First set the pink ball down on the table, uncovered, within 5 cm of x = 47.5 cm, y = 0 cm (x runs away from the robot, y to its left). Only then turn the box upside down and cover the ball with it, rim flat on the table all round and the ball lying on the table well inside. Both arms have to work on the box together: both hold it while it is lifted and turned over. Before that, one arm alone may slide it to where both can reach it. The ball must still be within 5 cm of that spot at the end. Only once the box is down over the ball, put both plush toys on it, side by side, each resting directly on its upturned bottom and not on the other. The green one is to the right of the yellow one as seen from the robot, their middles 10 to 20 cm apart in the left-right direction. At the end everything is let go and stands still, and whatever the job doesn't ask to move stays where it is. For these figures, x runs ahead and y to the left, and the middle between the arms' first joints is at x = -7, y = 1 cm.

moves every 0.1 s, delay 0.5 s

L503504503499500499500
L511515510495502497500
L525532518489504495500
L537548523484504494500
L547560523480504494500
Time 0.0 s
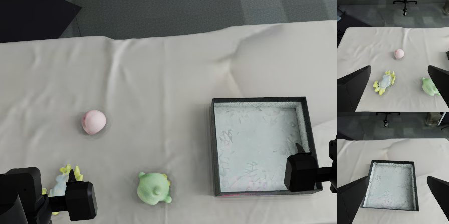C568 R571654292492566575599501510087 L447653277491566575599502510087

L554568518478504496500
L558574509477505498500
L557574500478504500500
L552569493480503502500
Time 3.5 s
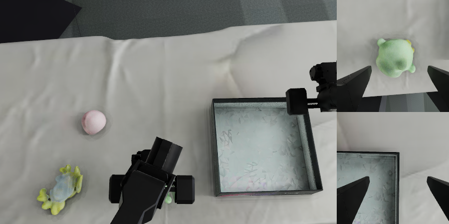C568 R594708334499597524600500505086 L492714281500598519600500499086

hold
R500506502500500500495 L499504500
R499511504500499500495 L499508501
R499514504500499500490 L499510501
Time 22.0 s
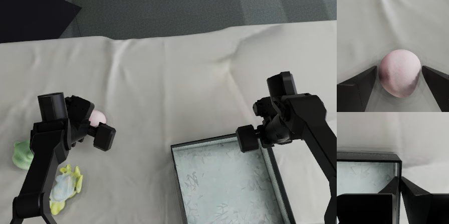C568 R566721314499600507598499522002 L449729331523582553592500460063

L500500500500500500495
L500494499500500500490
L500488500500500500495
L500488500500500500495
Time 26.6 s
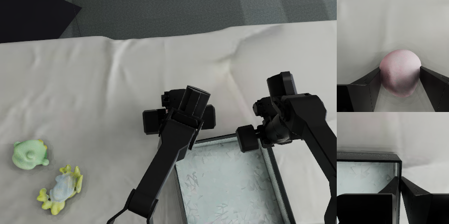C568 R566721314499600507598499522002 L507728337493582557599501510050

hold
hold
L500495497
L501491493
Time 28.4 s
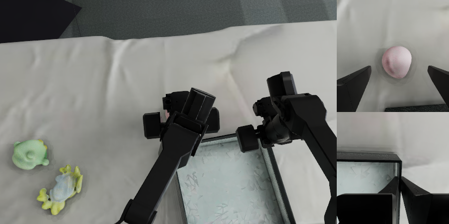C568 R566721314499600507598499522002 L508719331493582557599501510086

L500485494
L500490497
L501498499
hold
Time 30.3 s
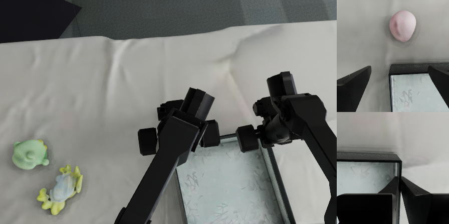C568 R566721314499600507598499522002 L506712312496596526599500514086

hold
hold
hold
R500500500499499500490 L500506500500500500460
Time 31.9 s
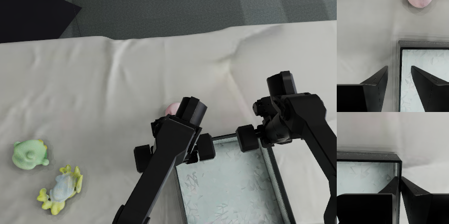C568 R566721314499600506598499522002 L504720301498600509598500519035

hold
R500494500 L500495500
R500489500 L500488501
R500486501501501500499 L499486501
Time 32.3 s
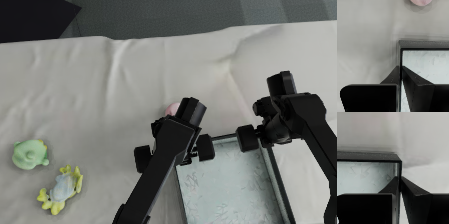C568 R566721314499600506597500522002 L504721301498600508598500519002

R500483502503501501499 L498486502502500501498
R499482504505501501499 L498485504504500501498
R498484504505500501499 L498486504504500501498
R498485503505500501499 L498487505505500500498
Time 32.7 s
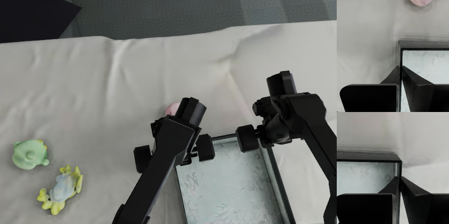C568 R566720314499600505597500522002 L504720301498600508598500519002

R497484504505500501499 L497487505505500501498
R497484504505501501499 L497487505505501501498
R496484505506501501499 L497486506505501501498
R497483505506501501499 L497486506506500501498
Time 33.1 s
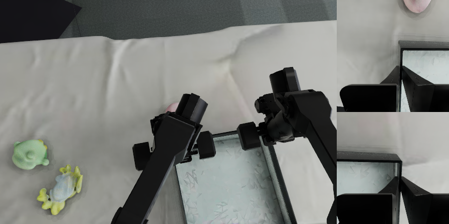C568 R565715314498600508598500522002 L504714302497599511598501519002

R497484505506501501499 L497486506506500501498
R499489503504500500499 L498492503503500500498
R500495500 L500497501
R500497501
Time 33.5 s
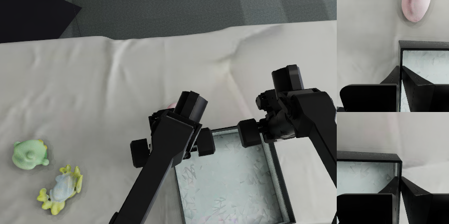C568 R564710316497599514598500521002 L503710304496599516598501518002

R501497501
R500497501
R500497501
hold
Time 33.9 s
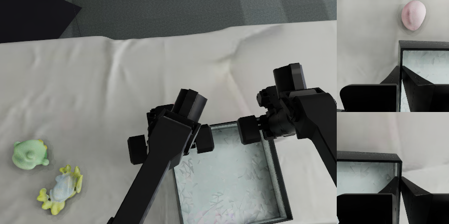C568 R563706317496598519598500521002 L502706306495597522598501518002

hold
hold
hold
hold
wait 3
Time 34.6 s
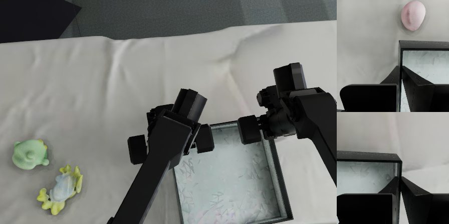C568 R563706317496598519598500521002 L502706306495597522598501518002

hold
R498496502502500501499 L498494503502500501498
R497491504504501501499 L497489506505501501498
R495487505506501501499 L495487508506501501498
R495487506506501501499 L495487507506501501498
R495488506505500501499 L495487507506500501498
R496487506505500501499 L496488507505500501498
R496488506505501501499 L496488507505500501498
R495489507506501501499 L494488508506501501498
R495489508506501501499 L494489510506501501498
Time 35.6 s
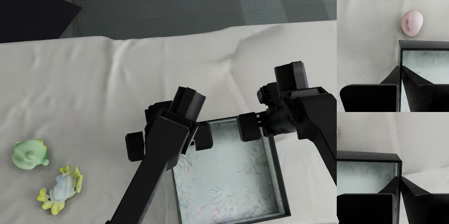C568 R562702319495597525598500520002 L500702308494596528599501517002

R495490508505501501499 L494490511506501501498
R494489509505501501499 L494489510506500501498
R494489509506500501499 L494489509506500502498
R494490509506500501499 L494489510505500502498
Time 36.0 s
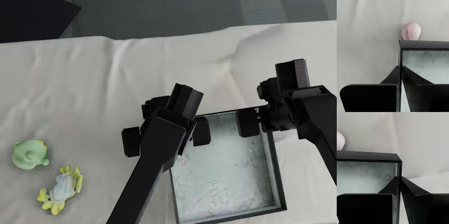C568 R560697322494594532598499520002 L499697311493594535599501517002

R495491508505501501499 L494490510505501501498
R494490508505501501499 L494490510505501501498
R494489509506501501499 L494490510506501501498
R494490509506501501499 L494490510506500501498
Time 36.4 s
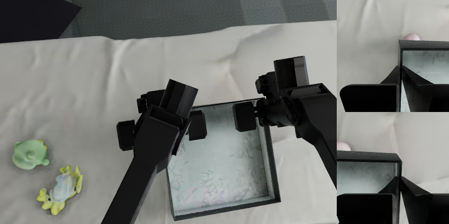C568 R558693325493592539598500519002 L496693315493590542599501516002

R494490509505501501499 L494490510506500501498
R494490509505500501499 L494489510506500501498
R494490509506500501499 L494490510506501501498
R495490509506501501499 L494490510505501501498
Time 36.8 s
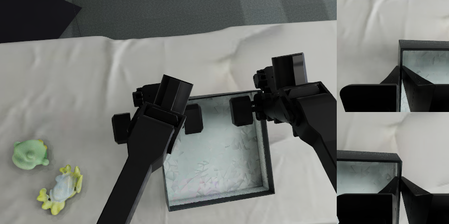C568 R555689328492588546598500518002 L494689319492587548599501515002

R495490509505501501499 L495490510505501501498
R494490509505501501499 L495490510505500501498
R495490510506501501499 L495490510506501501498
R494491509506501501499 L494490511506501501498
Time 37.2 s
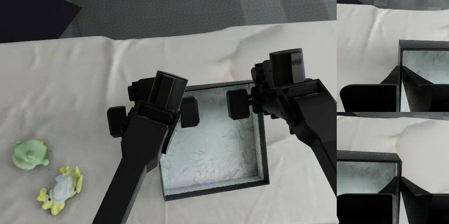C568 R553685332491584553598499518002 L491685323491583556599501515002

R494490509505500501499 L493490510506500501498
R494489509505500501499 L495489510506500501498
R495489509506501500499 L495489510505501501498
R494491509506501500499 L494490510505501501498
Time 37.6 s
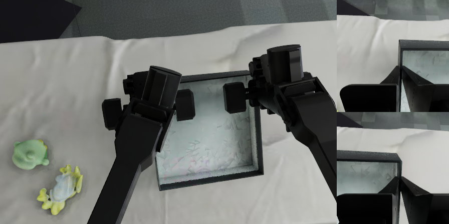C568 R551681336491580559599499517002 L489681327491578561599501514002

R494490510506501501499 L494490510506500501498
R494490509505501501499 L494490510506500501498
R494490509505501501499 L495489510506501501498
R494490509505500501499 L494489510505501502498
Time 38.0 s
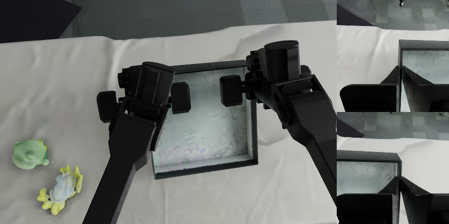C568 R548677340490575565599499516002 L487677331490573568599501514002

R494491509505500501499 L494490510505500502498
R494491509506501501499 L495490510506500501498
R494490509506501501499 L495490510506501501498
R494491509505500501499 L495491510505501501498
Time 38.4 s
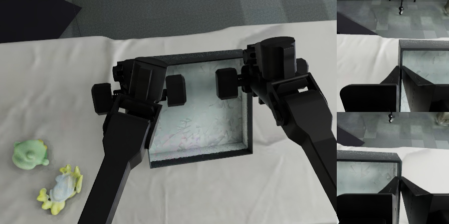C568 R546673343490570571599498515002 L484674335490568573599501513002

R494490509505500501499 L494490510505501501498
R494491509506501501499 L494489510506500501498
R494489509506501501499 L494489510506500501498
R494491509505501500499 L495490510506501501498
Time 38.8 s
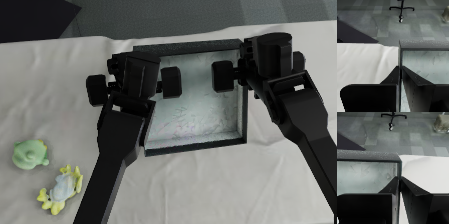C568 R544670347490564576599498515002 L482670339489561578599501513002

R495491509505501500499 L495491510505501501498
R494493510507500501499 L494492511507501501498
R495495511509500501499 L494493512509500501498
R494493512511501501499 L495495512510500501498
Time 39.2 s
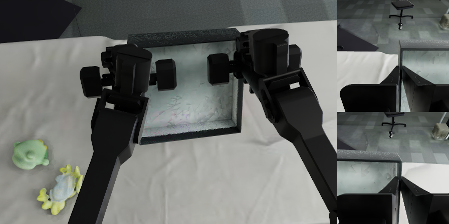C568 R541666351489558581599499514002 L479666343489555583599502512002

R495494511510501501499 L495494511509501501498
R495499511512501502499 L495499512512501502498
R496504512514501502499 L496503513515500502498
R497504509512500501499 L497505509512500502498
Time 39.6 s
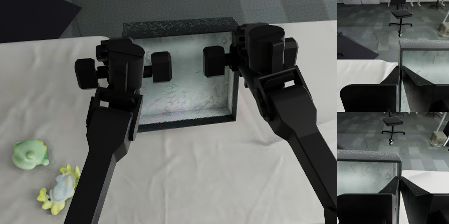C568 R539662355489550586599499513002 L477662348489547587599502511002

R498505508512500501499 L498506507512500502498
R498509508513500502499 L499509508513500502498
R499510507512500502499 L499510508512500502498
R498510506512500501499 L499510506511500502498
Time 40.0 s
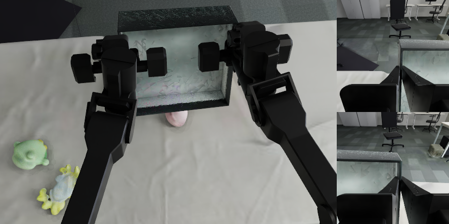C568 R537661359489536593599499512002 L475661352489533594599501511002

R499510506513500501499 L499510506513500502498
R499512506513500501499 L500512506513500501498
R500513506512500502499 L501513506512500501498
R500512506513501502499 L500512506513500502498
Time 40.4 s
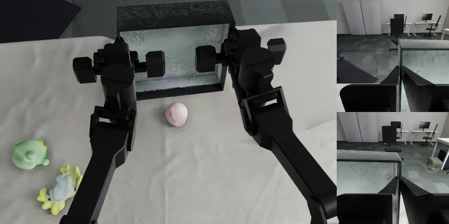C568 R536664363488519598599499512002 L474664356489515598599502511002

R499512506513500502499 L499511506513500502498
R499512506513500501499 L500512506513500502498
R499511506513500502499 L499512506513500502498
R500510505513500502499 L500512505513500502498
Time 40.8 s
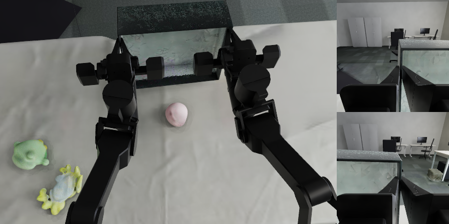C568 R535669365488501599599498512002 L473668358489498599599501511002

R499511505513500502499 L500511506513500502498
R499511506513500501499 L500512506513500502498
R500510506513500501499 L500512505512500501498
R501508498508500501499 L501509497507500501498
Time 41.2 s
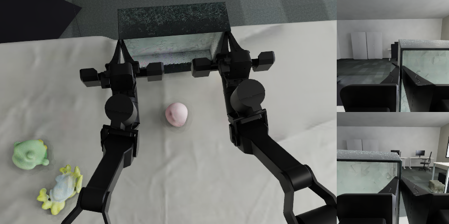C568 R535673368488483598599498511002 L473673361489480597599502512002

R502507490 L501507490
R502505486 L502507487
R501505486 L502506487
R502505486498500500499 L502504486498500500498
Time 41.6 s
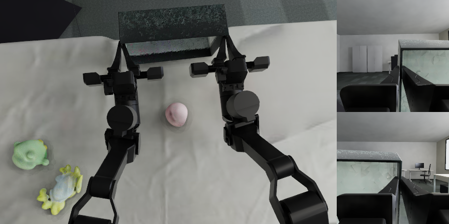C568 R534678370489466593599498511002 L473678363490462592599502512002

R501504486496500500499 L502506486496500500498
R502504486495500499499 L502506486495500499498
R502505486495500500499 L502507487495500499498
R502505486495500500499 L502508487494499500498
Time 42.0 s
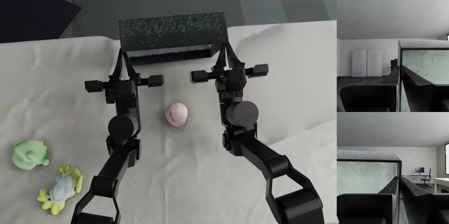C568 R535681367489462592599498511002 L473681359490459590599502511002

R502506487495500500499 L503507486494500500498
R502507486495500499499 L502508486494500499498
R502504491497500499499 L501507492496500500498
R501505492496500500499 L501507492496500500498
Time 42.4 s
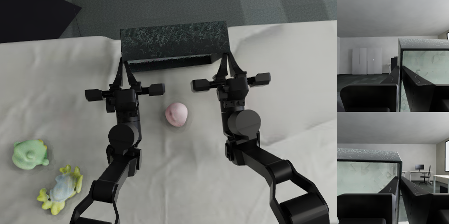C568 R536682361489466594599498512001 L474682354490462592599502511002

R502507490495500500499 L501510489494500500498
R502509487494500500499 L503511487493500499498
R502509487494500499499 L502512487493500499498
R502509487494500499499 L502511487494499499498
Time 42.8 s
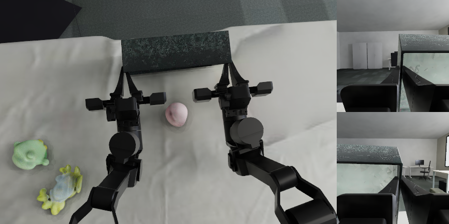C568 R536684355488473595599498512001 L475683348490469594599502511002

R502509487494500499499 L503511487494500500498
R502507490495500500499 L502509490495500500498
R501507490495500500499 L501510491495500499498
R501509489495500500499 L502511490494500499498
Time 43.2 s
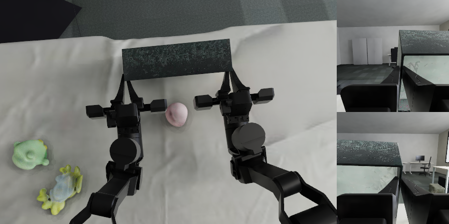C568 R537686351488479597599498512001 L475685344490475596599502511002

R502511489494501499499 L502513489493500500498
R502511489494500499499 L502513488493500500498
R502511489493500499499 L502513488492500499498
R501511489493500500499 L501512489493500499498
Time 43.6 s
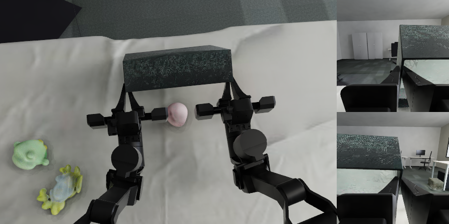C568 R537689346487486598599498513001 L475688339489481598599502512002

R501511492495500500514 L501513492495500500514
R500514495497500500513 L501516495496500500512
R501515494496500499511 L501517494495500499510
R502514492495500499500 L501514493494500499500
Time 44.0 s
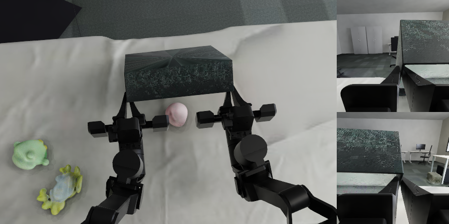C568 R538693342488494599599497512001 L476692335489490599599502512001

R502513491494500500500 L501513491494500500500
R501512491494500500500 L501514491494500500500
R502512491494500500500 L500513491494499499500
R502512491494500499500 L501513491493499499500
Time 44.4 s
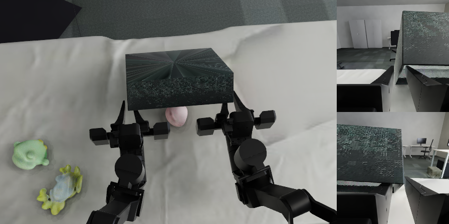C568 R538697339488501599599498512015 L477697332489497599599502511015

R502510492494501499500 L501511491494500500500
R502510493494501500500 L500512492494500500500
R502513492494500500500 L501513492494500500500
R501513492494500500500 L501515492494500499500
